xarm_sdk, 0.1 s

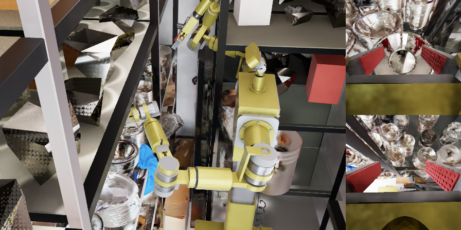R 418 -420 398, 56 1 -83, 0 -100 -1, 83. L 576 -20 164, 25 -73 -63, -95 -32 -1, 75. Camera 164 1489 1263, 11 -82 -56, -99 -14 0
right.set_servo_cartesian([418.5, -419.5, 397.9, -179.1, -33.7, -0.6])
right.set_gripper_position(850)
left.set_servo_cartesian([575.6, -20.3, 163.8, -179.4, -50.6, -71.6])
left.set_gripper_position(770)

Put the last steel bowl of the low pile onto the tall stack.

right.set_servo_cartesian([418.4, -419.5, 398.2, -179.1, -33.8, -0.6])
left.set_servo_cartesian([575.6, -20.2, 160.8, -179.4, -50.6, -71.6])
left.set_gripper_position(850)
